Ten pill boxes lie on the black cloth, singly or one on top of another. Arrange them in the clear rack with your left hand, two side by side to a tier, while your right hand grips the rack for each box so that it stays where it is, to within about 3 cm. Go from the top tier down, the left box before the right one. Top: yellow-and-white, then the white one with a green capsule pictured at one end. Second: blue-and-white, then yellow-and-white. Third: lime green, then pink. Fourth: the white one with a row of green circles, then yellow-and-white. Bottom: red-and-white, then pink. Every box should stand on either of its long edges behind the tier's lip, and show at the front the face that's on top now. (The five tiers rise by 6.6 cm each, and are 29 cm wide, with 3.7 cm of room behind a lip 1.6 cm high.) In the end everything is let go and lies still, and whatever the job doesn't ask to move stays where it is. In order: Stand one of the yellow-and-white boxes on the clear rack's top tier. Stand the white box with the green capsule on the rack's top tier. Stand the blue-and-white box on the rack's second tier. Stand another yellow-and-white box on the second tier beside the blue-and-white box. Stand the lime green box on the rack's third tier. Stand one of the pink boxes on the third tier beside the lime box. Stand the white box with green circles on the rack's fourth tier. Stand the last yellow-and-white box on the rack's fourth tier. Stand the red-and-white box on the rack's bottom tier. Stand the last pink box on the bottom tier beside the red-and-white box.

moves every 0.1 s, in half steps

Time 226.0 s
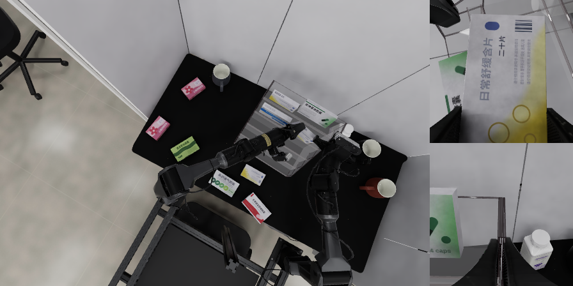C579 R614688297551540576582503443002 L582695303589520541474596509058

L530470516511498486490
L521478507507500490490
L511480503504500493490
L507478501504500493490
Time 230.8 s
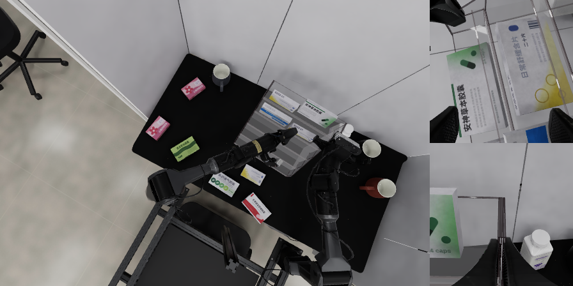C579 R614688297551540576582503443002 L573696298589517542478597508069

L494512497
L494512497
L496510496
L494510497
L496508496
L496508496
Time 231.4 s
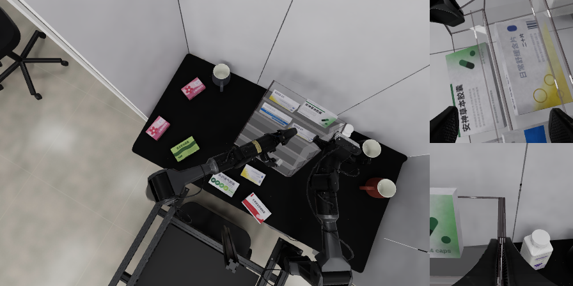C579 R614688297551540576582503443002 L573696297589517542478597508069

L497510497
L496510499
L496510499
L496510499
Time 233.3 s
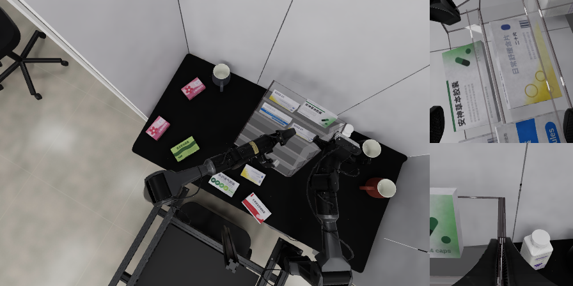C579 R614688297551540576582503443002 L569698297588519543476597504092

L412544528462482510500
L370564533445472512500
L333582536432464514500
L326588526429460511500
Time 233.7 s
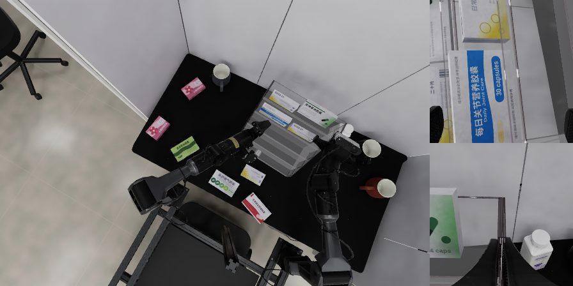C579 R614688297551540576582503443002 L547705303579537549473593473093

L337586512431460510500
L349582501436460507500
L353580491439460507500
L353580485441458505500
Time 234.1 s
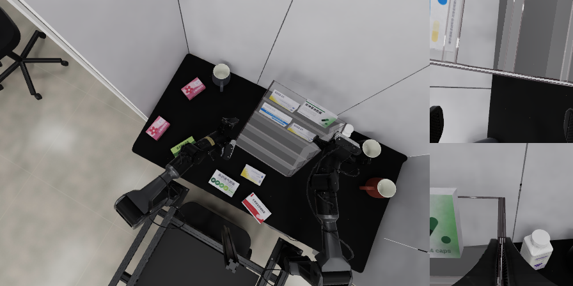C579 R614688297551540576582503443002 L521716304565556552481577439093

L354582478439456504500
L356580474439454504500
L357578467439452501500
L359576460439448501500
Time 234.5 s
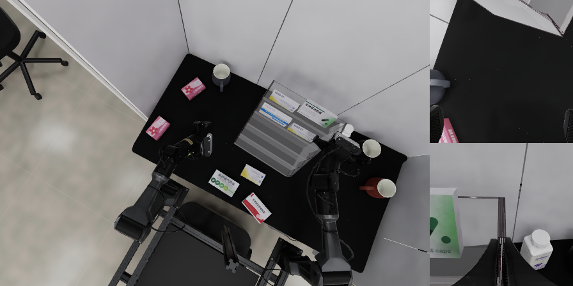C579 R614688297551540576582503443002 L496726302548573549501555417093

L362574454436444501500
L367572446436442501500
L373570437435440503500
L384572429435442503500
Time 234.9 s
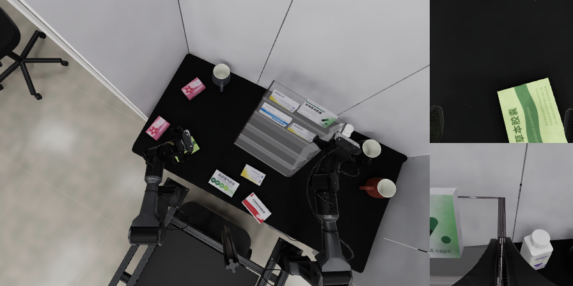C579 R614688297551540576582503443002 L474736297532587537533527410093

L394574425436444501500
L428566439448462498500
L461556455462476496500
L487546470475490494500
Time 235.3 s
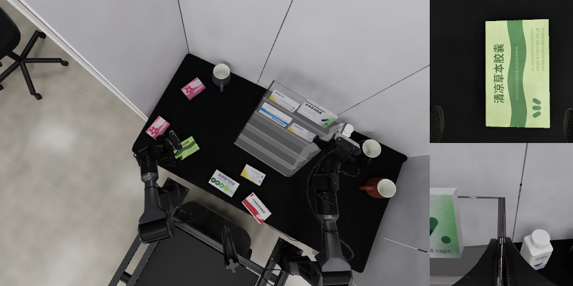C579 R614688297551540576582503443002 L462744291524594524553508416093

L499540476483496494500
L503528483489500497500
L503518489492500497500
L503512492494500497500
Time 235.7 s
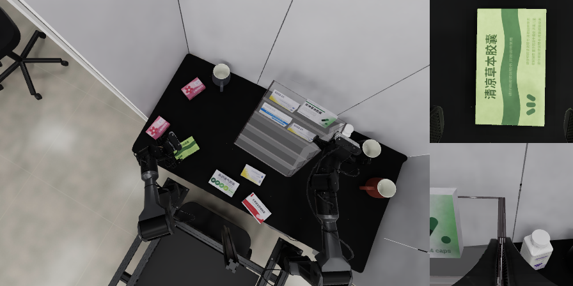C579 R614688297551540576582503443002 L462747289524595521555505416093

L503510492493502496500
L504510490493502496500
L504510490493502496500
L504508490493502496500
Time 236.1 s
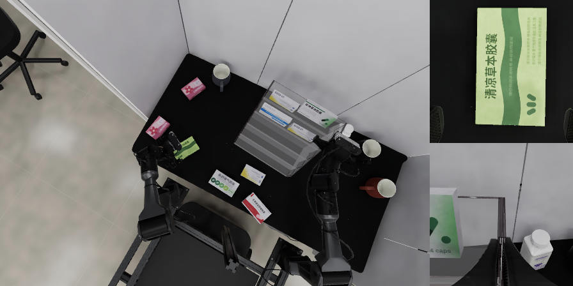C579 R614688297551540576582503443002 L462747289524595521555504416093

L504508490493502496500
L504508490493502496500
L504508490494502497500
L507508490494502497500
L507508490493502496500
L504510490493500496500
L504510490493502496500
L504508490493502496500
L506508489493502496500
L506508489493502496500
L506508489493502496500
L506508492493502496500
L506510492493502496500
L504508490493502496500
L506508489494502497500
L507508490494502497500
L507508490493500496500
L504510490493500496500
L509536486490502496500
L513564485487502493500
L513574487490502493500
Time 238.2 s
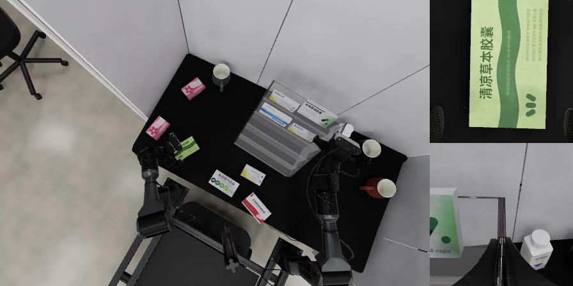C579 R614688297551540576582503443002 L462752288525595518555502417093

L513568490494502494500
L510554493496502496500
L510542493496502496500
L510528493496502496465
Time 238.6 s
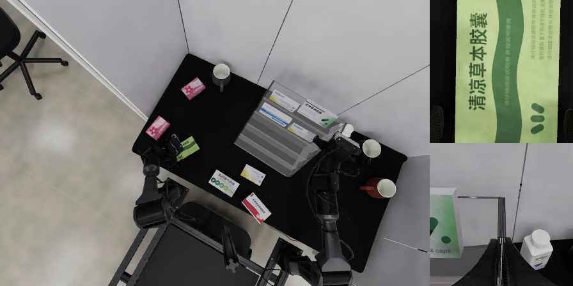C579 R614688297551540576582503443002 L462760288525595518555501416086

L511516492494502494465
L510510490494502494480
L510510487494502494492
L510510487493502496494
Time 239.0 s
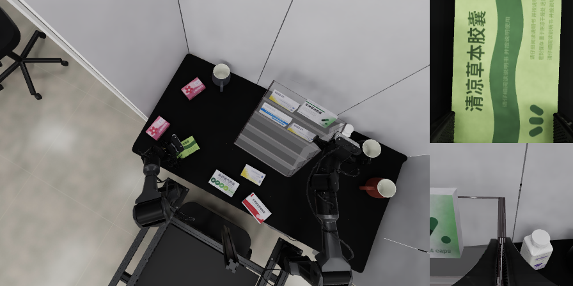C579 R614688297551540576582503443002 L462761289525595518555502416065

L510510487493502496494
L510510487493502496494
L506500492496500496484
L503492497499500499490
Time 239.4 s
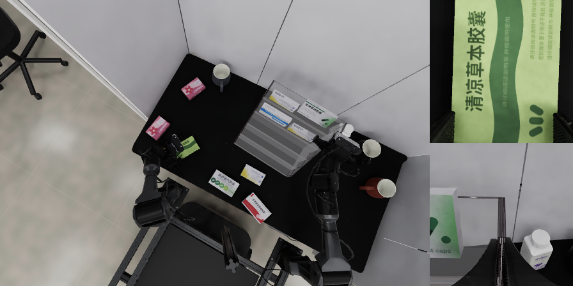C579 R614688297551540576582503443002 L462761289525595518555502416065

L508478500500502497490
L513464504503504497490
L549442521521522496490
L582426534538538499490
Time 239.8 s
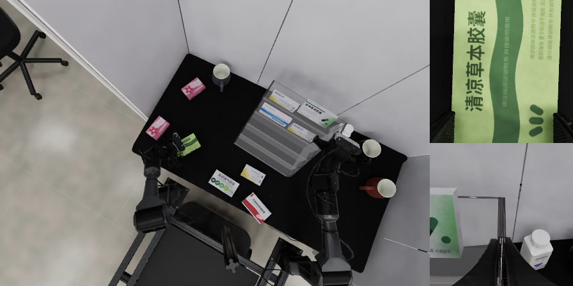C579 R614688297551540576582503443002 L466754292526593525549510413065

L610418546555550499490
L624414554565554497490
L631404559572556496490
L636396560575558496490
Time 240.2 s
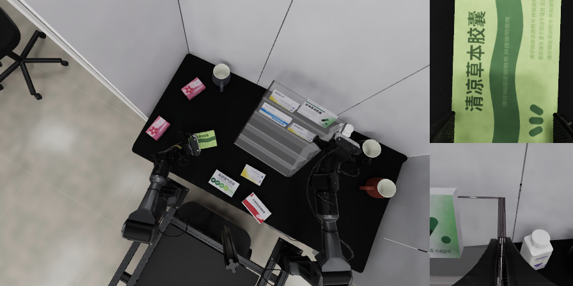C579 R614688297551540576582503443002 L485741299537580547520542412065

L640388553572554496490
L644386546568550495490
L648390533564546493490
L651398522564546493490
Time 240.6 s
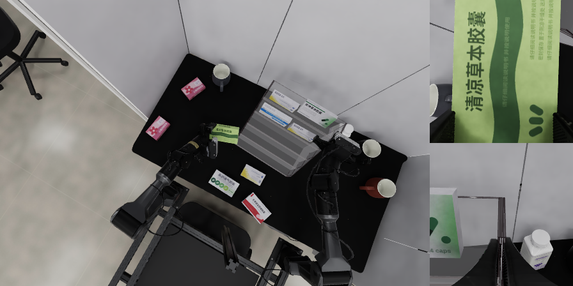C579 R614688297551540576582503443002 L509724305557556560498574433065

L650406512566542496490
L648408508571540497490
L639414509576532500490
L631422510579528503490
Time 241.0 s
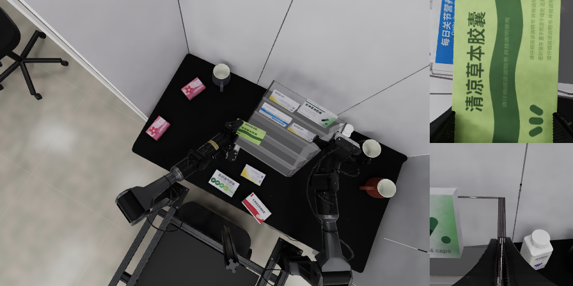C579 R614688297551540576582503443002 L533711307572531563487594469065

L617440519578520507490
L607456526571516509490
L580478527552510507490
L556496526534504506490
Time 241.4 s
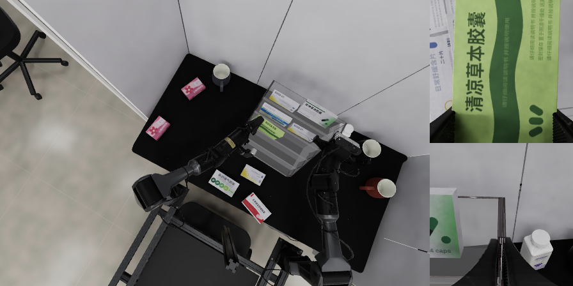C579 R614688297551540576582503443002 L549706311576511564482598504065

L534506520518502504490
L521510516510500504490
L513506510
L507502507
